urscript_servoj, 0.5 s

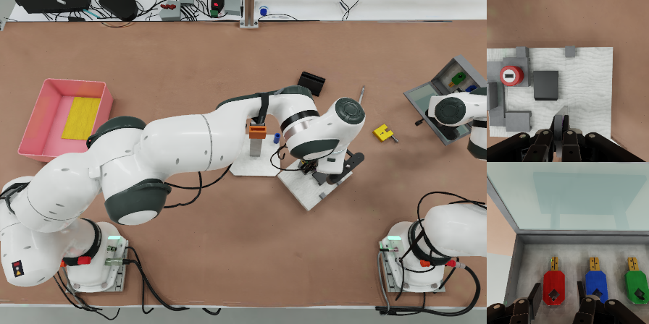R joints -3 -15 -12 -159 -104 140 -44, 425 -741 200, 40 -72 -57, 87 50 -1, 46. L joints -72 49 -3 -66 3 113 67, 229 -195 139, -1 1 -100, -63 78 1, 8. Camera -96 30 1036, 36 0 -93, 0 -100 0
servoj([-0.0582, -0.2541, -0.2063, -2.7799, -1.8219, 2.4390, -0.7660]) # right
rq_move(124) # right
servoj([-1.2518, 0.8510, -0.0529, -1.1472, 0.0501, 1.9773, 1.1706]) # left
rq_move(231) # left

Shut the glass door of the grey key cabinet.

servoj([0.0579, -0.3104, -0.0686, -2.8496, -1.5815, 2.2947, -0.7487]) # right
rq_move(139) # right
servoj([-1.2615, 0.5501, -0.0809, -1.4948, 0.0335, 2.0276, 1.1492]) # left
rq_move(255) # left
